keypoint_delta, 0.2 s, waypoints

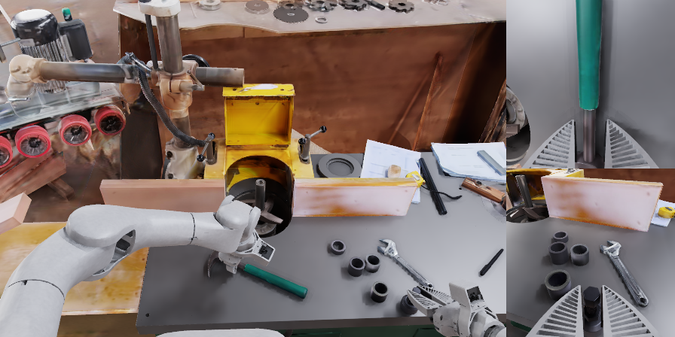R 439 954 579, -28 57 77, 94 0 34, 24. L -35 1002 701, -4 95 31, -42 26 -87, 38. Camera 1030, 1 67 74, 100 -1 0

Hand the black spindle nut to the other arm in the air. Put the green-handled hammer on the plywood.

R500500500524500508479500492 L502502500516491533484510467
